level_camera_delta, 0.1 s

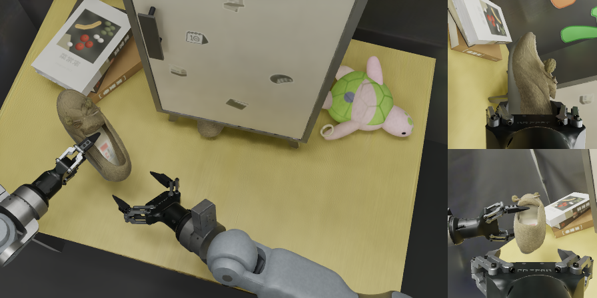R -201 1027 308, -73 33 60, 68 37 63, 101. L -293 1029 406, 51 31 80, 42 -91 8, 71. Camera 1283, 0 94 35, 100 0 0

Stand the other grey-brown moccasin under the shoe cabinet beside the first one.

R491505514501500499501 L500500500500500500459
